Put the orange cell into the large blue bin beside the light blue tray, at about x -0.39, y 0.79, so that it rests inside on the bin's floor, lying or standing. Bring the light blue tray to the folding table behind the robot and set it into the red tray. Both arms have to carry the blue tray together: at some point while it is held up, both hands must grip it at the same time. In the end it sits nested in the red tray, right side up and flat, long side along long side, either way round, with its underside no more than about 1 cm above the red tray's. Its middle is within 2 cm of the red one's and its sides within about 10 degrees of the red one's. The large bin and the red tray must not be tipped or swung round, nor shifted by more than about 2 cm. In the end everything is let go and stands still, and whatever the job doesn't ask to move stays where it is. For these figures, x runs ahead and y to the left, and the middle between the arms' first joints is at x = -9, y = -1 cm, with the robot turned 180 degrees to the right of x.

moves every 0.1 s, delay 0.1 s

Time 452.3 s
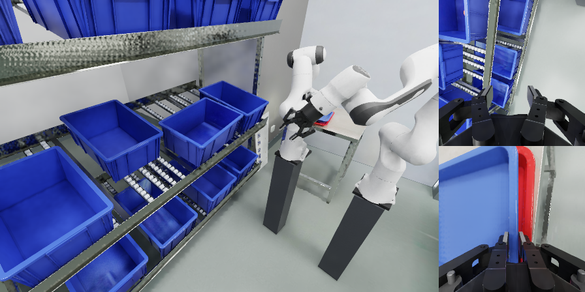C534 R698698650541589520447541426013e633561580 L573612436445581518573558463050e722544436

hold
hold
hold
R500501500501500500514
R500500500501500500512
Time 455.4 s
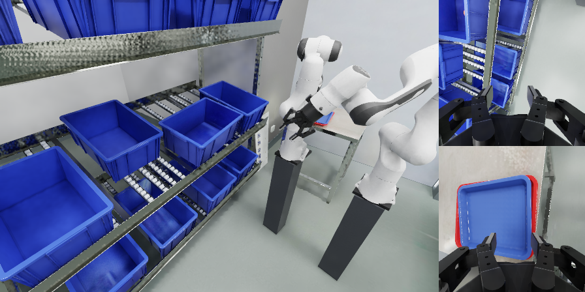C534 R692662647541589521448542426049e634545543 L573612436445581518573558463050e722544436

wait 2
R502501500
R502501500
R502501500
R502501500
R502501501
hold
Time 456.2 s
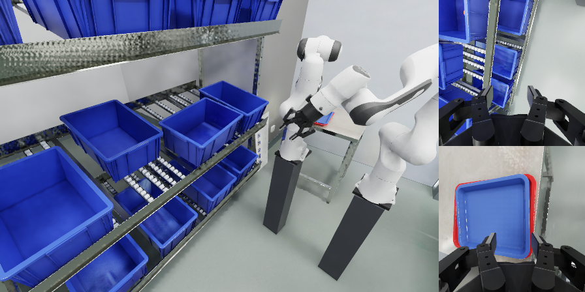C534 R691662646541589520447541426049e634545543 L573612436445581518573558463050e722544436

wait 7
R500499502
R500499502
R501499502
R501499502
R501499501
hold
hold
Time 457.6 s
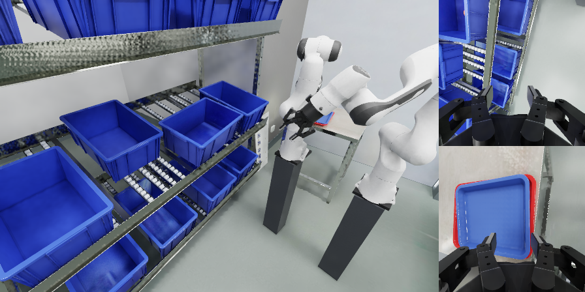C534 R692662647541589520447541426049e634545543 L573612436445581518573558463050e722544436

hold
hold
hold
hold
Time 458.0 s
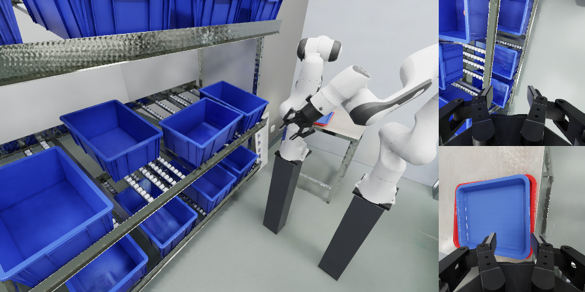C534 R692662647541589520447541426049e634545544 L573612436445581518573558463050e722544436

hold
hold
hold
hold
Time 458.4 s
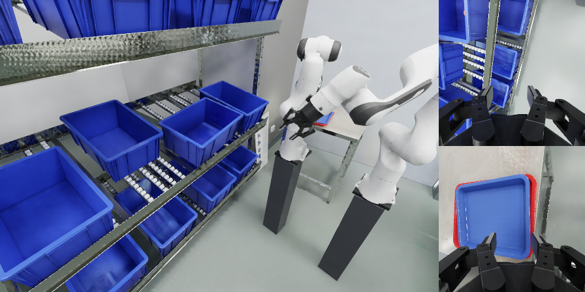C534 R692662647541589520447541426049e634545544 L573612436445581518573558463050e722544436

hold
hold
hold
hold
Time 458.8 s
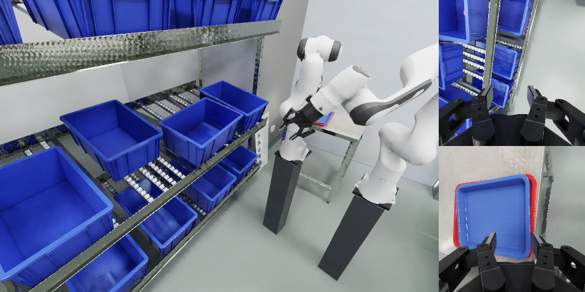C534 R692662647541589520447541426049e634545544 L573612436445581518573558463050e722544436

done
